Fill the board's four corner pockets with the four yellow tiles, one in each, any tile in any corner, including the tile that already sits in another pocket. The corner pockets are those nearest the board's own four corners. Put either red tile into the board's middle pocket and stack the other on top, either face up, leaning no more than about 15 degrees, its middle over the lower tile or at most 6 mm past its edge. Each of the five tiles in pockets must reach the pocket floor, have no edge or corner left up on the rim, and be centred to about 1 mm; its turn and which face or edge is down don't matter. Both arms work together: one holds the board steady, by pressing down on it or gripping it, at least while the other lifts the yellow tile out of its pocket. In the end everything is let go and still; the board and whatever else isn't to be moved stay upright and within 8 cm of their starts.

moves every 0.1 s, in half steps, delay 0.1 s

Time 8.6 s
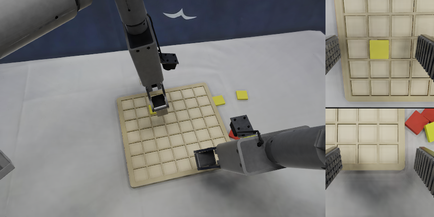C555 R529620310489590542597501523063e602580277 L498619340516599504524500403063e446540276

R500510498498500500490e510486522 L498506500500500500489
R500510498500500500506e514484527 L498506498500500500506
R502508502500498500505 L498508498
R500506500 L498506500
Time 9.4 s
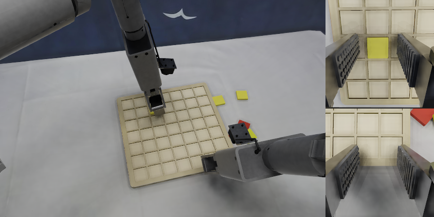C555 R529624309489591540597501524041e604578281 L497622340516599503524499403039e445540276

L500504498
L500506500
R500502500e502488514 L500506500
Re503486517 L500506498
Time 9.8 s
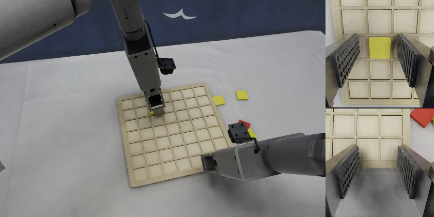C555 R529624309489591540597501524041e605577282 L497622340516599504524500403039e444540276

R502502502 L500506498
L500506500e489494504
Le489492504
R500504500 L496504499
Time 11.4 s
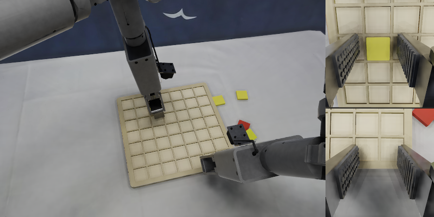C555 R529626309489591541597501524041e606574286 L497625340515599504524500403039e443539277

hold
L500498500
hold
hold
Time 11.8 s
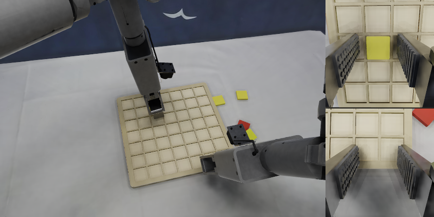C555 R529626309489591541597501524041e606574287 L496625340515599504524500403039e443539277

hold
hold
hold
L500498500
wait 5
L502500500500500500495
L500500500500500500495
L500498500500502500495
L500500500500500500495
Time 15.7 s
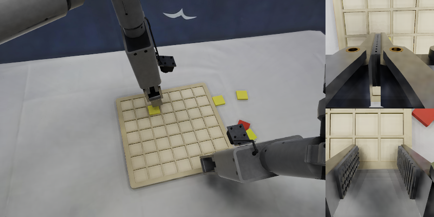C555 R529626309489591541597501524041e606574287 L497620340515599504523500403000e442537278

L500498500500500500540
L500498500500500500533
L500500500500500500514
hold
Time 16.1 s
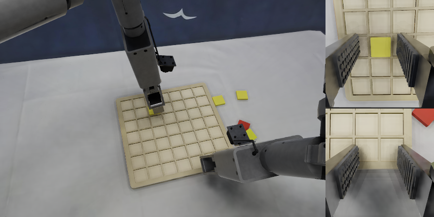C555 R529626309489591541597501524041e606574287 L496620340515599504523500403039e442537278

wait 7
L500502500
L498506498
L498506498500498500500
L498506498
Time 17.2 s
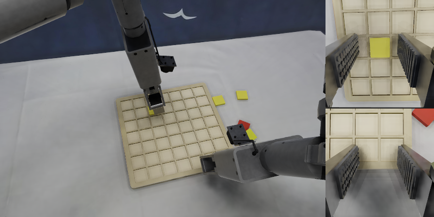C555 R529626309489591541597501524041e606574287 L497620339515599504524500403040e441537278

L498506498
L500506498
L500504500500498500500
L500504500
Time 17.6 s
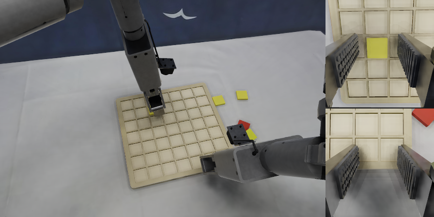C555 R529626309489591541597501524041e606574287 L497621339516599503525499403040e441538278

L500506500e495492503
L500506500e495490503
L494506501
L498504500
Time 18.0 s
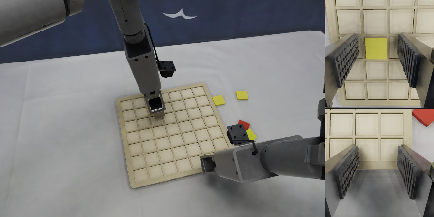C555 R529626309489591541597501524041e606574287 L497623339515599504525500403040e441537278

L500504500
L500504500
L500504500
L500504500
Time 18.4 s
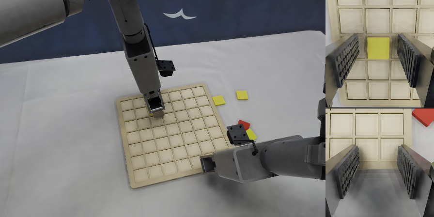C555 R529626309489591541597501524041e606574287 L496623339515599504525500403040e440537278

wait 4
L500502500
L500504500
L500504500
hold
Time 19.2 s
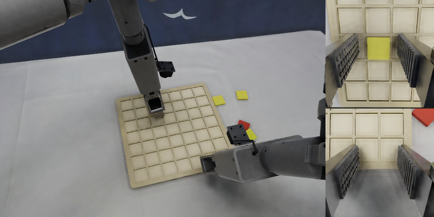C555 R529626309489591541597501524041e606574287 L496624339515599504525500403040e441537278

hold
hold
hold
L500502500
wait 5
L500500500500500500495
L500500500500500500495
L500500500500500500495
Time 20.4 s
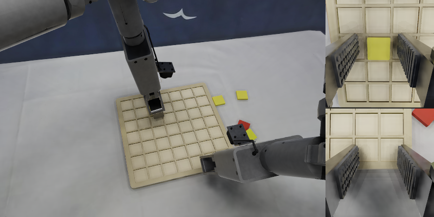C555 R529626309489591541597501524041e606574287 L496624339515599504525500403038e441537278

L500500500500500500495
L500500500500500500495
L500500500500500500495
L500500500500500500495
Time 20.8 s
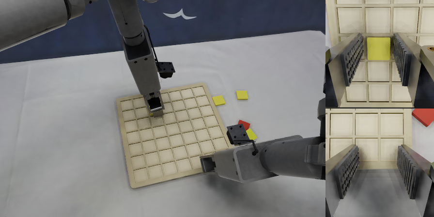C555 R529626309489591541597501524041e606574287 L496624339515599504525500403031e441537278

L500500500500500500495
L500500500500500500495
L500500500500500500495
L500500500500500500495
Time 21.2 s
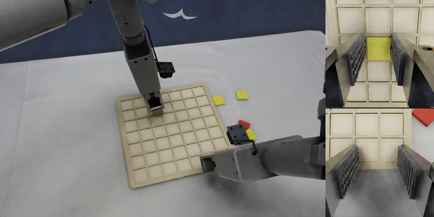C555 R529626309489591541597501524041e606574287 L496624339515599504525500403025e441537278

L500500500500500500495
L500502500500500500495
L500500500500500500495
L500500500500500500495
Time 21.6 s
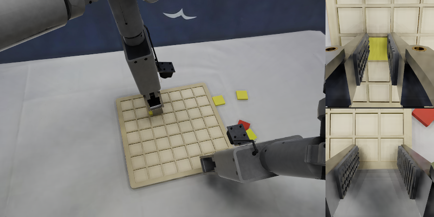C555 R529626309489591541597501524041e606574287 L496624339516599504525500403018e441537278

L500500500500500500495
L500500500500500500495
L500500500500500500495
L500500500500500500508
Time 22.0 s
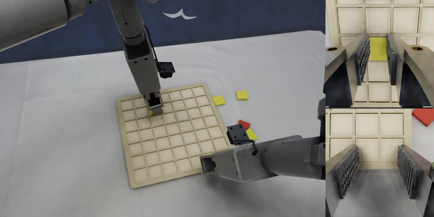C555 R529626309489591541597501524041e606574287 L496624339516599504525500403017e441537278

hold
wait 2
L500496500
L498492500
L500482500
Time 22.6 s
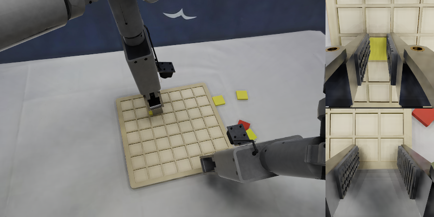C555 R529626309489591541597501524041e606574287 L496624339515599504525500403017e441537278

L500474500
L500480502
L500494502
hold
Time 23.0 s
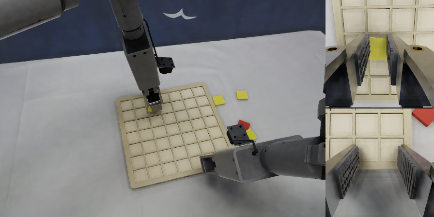C555 R529626309489591541597501524041e606574287 L496621339515599504525500403017e439536278

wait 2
L496500499498500498500e494504499
L486500498496502489500e470518497
L469498501495504479500e440534494
L450496506496504473500e423544489
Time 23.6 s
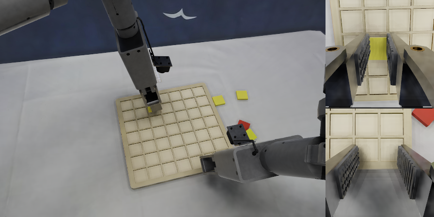C555 R529626309489591541597501524041e606574287 L495620339521598502523497403017e435538278

L439494510498502473500e424546483
L439492514500498478500e434538481
L460494511502498486500e458524487
L485498506501500494500e483510493
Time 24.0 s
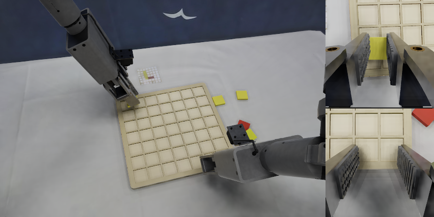C555 R529626309489591541597501524041e606574287 L482618342537593502521493403017e421546275

hold
hold
hold
hold
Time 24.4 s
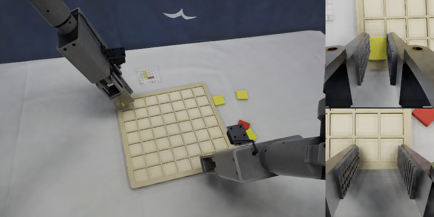C555 R529626309489591541597501524041e606574287 L480618342538592502521493402017e419547275

L500506498e498504498
L501520496e501510496
L498522498e501510494
L498512498e500506498
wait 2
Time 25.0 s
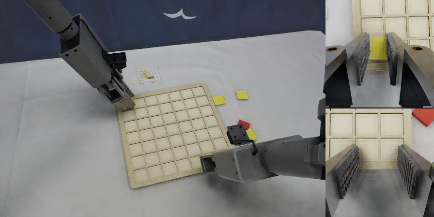C555 R529626309489591541597501524041e606574287 L481621342539592502521493402017e420548274

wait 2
L500502500
L500504500
L500504500
L500504500
L500504500
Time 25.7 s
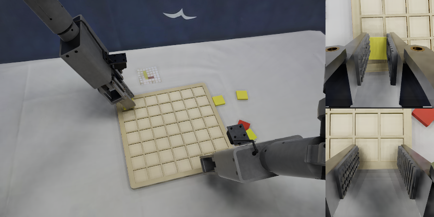C555 R529626309489591541597501524041e606574287 L481621342539592502521493402017e420549274

L500504500
L500504500
L500504502
L497504504
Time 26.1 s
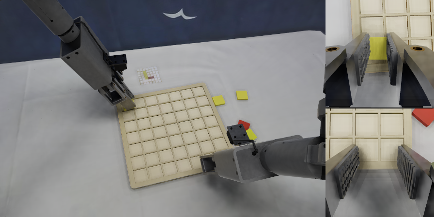C555 R529626309489591541597501524041e606574287 L481622342539592501521493402017e420549274

hold
L497500504
L497500504
L499500504
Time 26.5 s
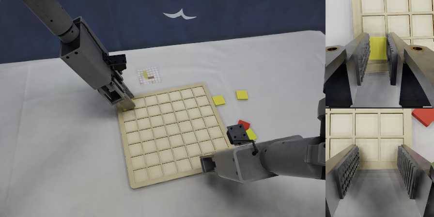C555 R529626309489591541597501524041e606574287 L481623342539592501521492402017e420548274

hold
hold
hold
hold
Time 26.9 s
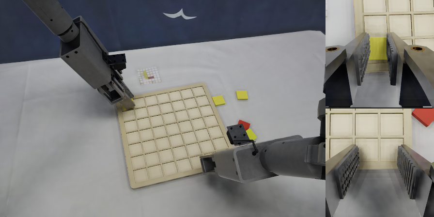C555 R529626309489591541597501524041e606574287 L480623342539592501521492402017e421548274

L498500502
L497500504
L497500504
L497500504
L496502501504500501500
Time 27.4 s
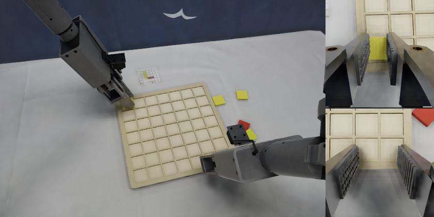C555 R529626309489591541597501524041e606574287 L480623343539592501521492402017e421548274

L496502499508500501500
L497502495
L494502497
L494502499502500502500
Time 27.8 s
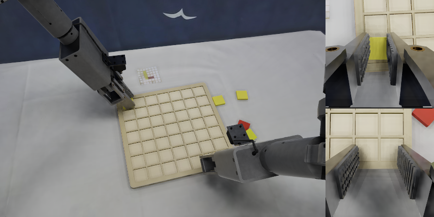C555 R529626309489591541597501524041e606574287 L480623343539592504520496402017e418550273

L494500499504500503500
hold
hold
hold
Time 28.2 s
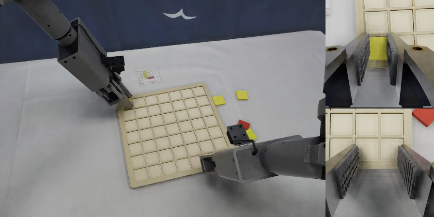C555 R529626309489591541597501524041e606574287 L479623343538592506520498402017e417551272

hold
L500500502
L499500504
hold
hold
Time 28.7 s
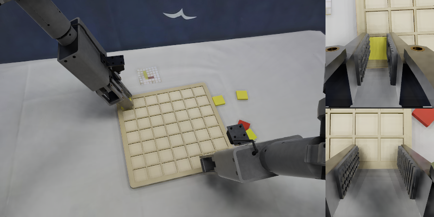C555 R529626309489591541597501524041e606574287 L479623343538592506520498402017e417551273

hold
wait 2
R500496500 L500500500500500500526
R500494500 L500498500500500500526
R500494500 L500498500500500500519
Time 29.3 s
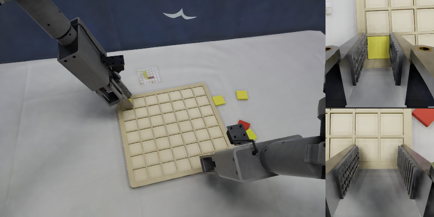C555 R529626309489591541597501524041e606574287 L479623343538592506520498402030e417551273

R500490500 L500492500
R498484500 L500484500
R498482500e493482517 L500480500
R500482500e495480519 L500482500
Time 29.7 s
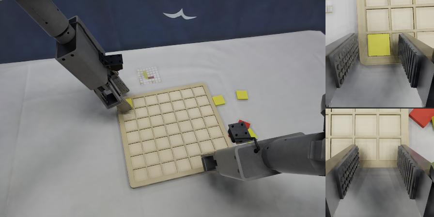C555 R529624309489591540597501524041e606573288 L478622343537593506520498402041e417550273

R501490504 L500490502
L500496502
hold
hold
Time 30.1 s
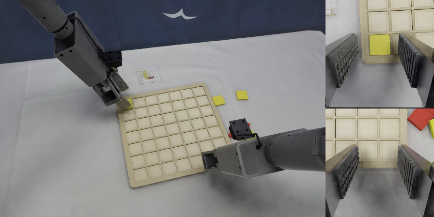C555 R529622309489591540597501524041e605571290 L478620343537593506520498402041e416550273

hold
L500498498e498504498
L499492492500504498500e497510495
L494482485502510498500e495516491
L485474479502512498500e496524487
L477468480504514499500e497530483
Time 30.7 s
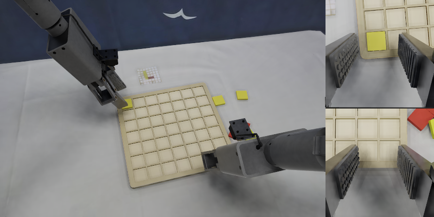C555 R529622309489591540597501524041e605571290 L476617341538592505516499401041e415552272

L465466482506512499500e497534481
L446466481504508499500e498538477
L428468480504504499500e498540475
L417472478504498499500e499542471
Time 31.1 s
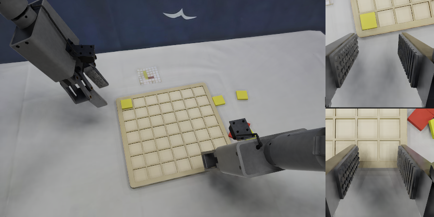C555 R529622309489591540597501524041e605571290 L466609337538593505507503400041e415559268

L406482470500494498500e501540472
L402492465498490498500e503538472
L402500457496486499500e503536472
L413508453494486499500e502532474
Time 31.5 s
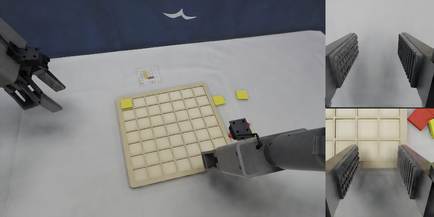C555 R529622309489591540597501524041e605571290 L445606330537593507511503401041e415567262

L425510455492486497500e502526478
L448510461494488497500e503518484
L470506477496492499500e502512490
L488502490e500504498
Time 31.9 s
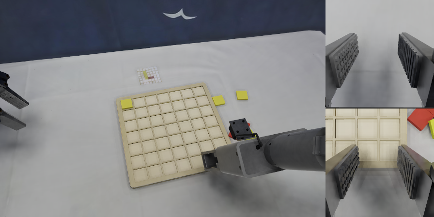C555 R529622309489591540597501524041e605571290 L431608321537593506520499402041e415572258

hold
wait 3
R499500506500504500500e496498501
R501500529498518502500e491494505
R503498555493536505500e486490508
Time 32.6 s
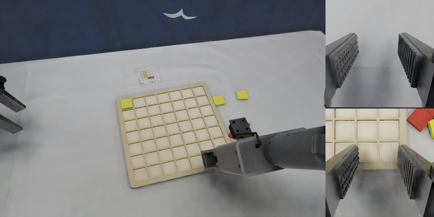C555 R529622311490591540598502521041e605570290 L430608320537593506521498402041e416572258

R505498578490550509500e482484511
R509498591488562512500e481480515
R512496593485570516500e477476516
R517496590483576517500e475472518
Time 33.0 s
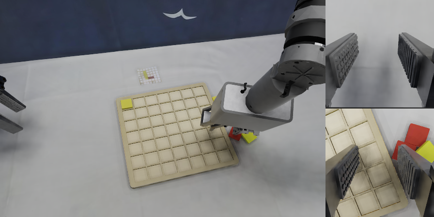C555 R532622328499594535597509478041e601566293 L430608320537593506521498402041e416572258

R519498580479578517500e472470520
R519500568477578518500e473468518
R514500551475574518500e475468516
R510502536473568516500e475470516
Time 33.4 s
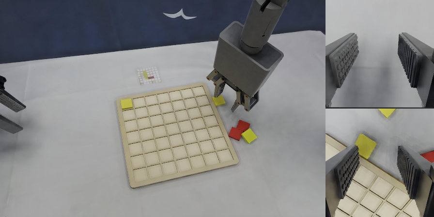C555 R536622344502598518566512426041e596560297 L430608320537593506521498402041e416572258

R504502523475560514500e480472513
R500502512478548512500e484478509
R495500505484534509500e489484506
R496500501491520505500e493490505
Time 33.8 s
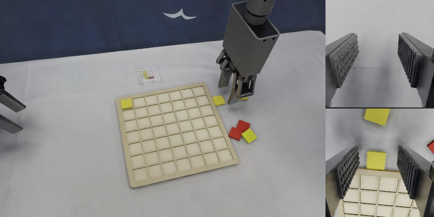C555 R536622348496600501529502404041e591555299 L430608320537593506521498402041e416572258

R498500500496508501500e498496502
hold
hold
hold
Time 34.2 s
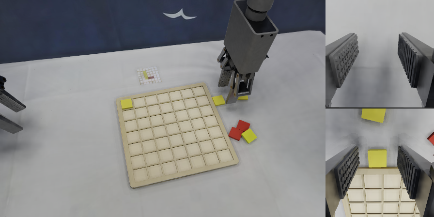C555 R536622348495600498523499403041e591553300 L430608320537593506521498402041e416572258

hold
R498508500500498502500e502504498
R494524499e501508496
R494524499500498502500e499506496
R498512498e498504498
hold
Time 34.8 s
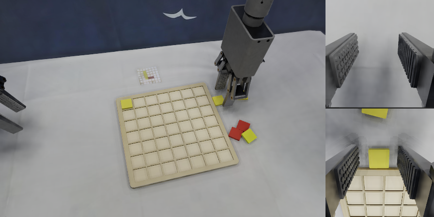C555 R535626348493600498524500403041e590554299 L430608320537593506521498402041e416572258

hold
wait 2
R502506502500500500505
R504512503500500500505
R504512501500500500505
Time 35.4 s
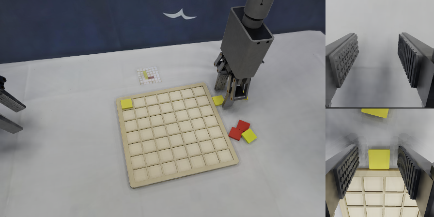C555 R535626348493600498524500403043e591554299 L430608320537593506521498402041e416572258

R502508500
R500504500500500500488
R500502500500500500488
R500500500500500500490
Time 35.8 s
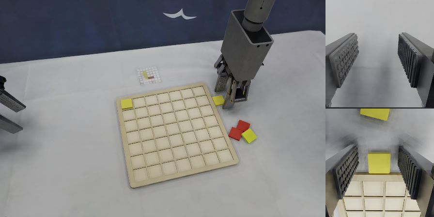C555 R535628348493600498524500403037e591555299 L430608320537593506521498402041e416572258

hold
hold
hold
hold
R500500500500500500482
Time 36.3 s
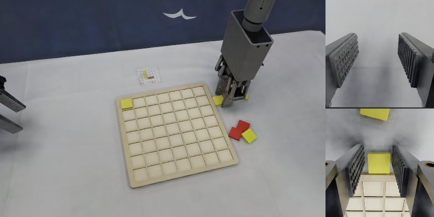C555 R535628348493600498524500403030e591555299 L430608320537593506521498402041e416572258

R500500500500500500482
R500500500500500500488
R500500500500500500491
R500500500500500500490
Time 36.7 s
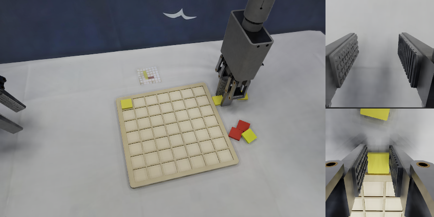C555 R535628348493600498524500403023e591555299 L430608320537593506521498402041e416572258

R500500500500500500490
R500488500
R500476500
R502484500
R500482502
R500474500
